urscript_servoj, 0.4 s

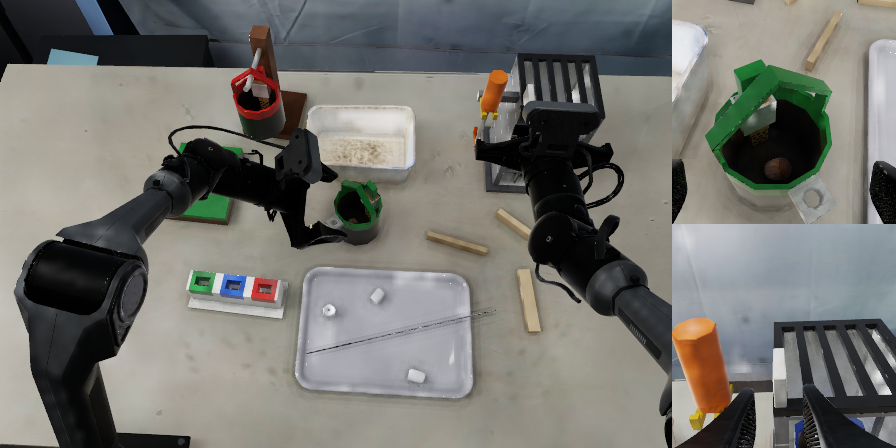R joints 17 95 -51 39 -28 -29, 471 -219 231, 97 -2 -26, -2 -100 1, 24. L joints -14 121 -77 -65 53 110, 402 51 88, 12 -76 -64, -98 -18 2, 100. Camera -3 4 850, 44 5 -90, 5 -100 -3
servoj([0.3031, 1.6647, -0.8903, 0.6760, -0.4834, -0.5079]) # right
rq_move(193) # right
servoj([-0.2370, 2.1082, -1.3409, -1.1407, 0.9229, 1.9136]) # left
rq_move(0) # left

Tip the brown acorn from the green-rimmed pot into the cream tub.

servoj([0.2748, 1.7607, -0.9855, 0.6159, -0.4740, -0.4596]) # right
servoj([-0.3179, 2.1992, -1.3862, -1.2159, 0.8301, 1.9590]) # left
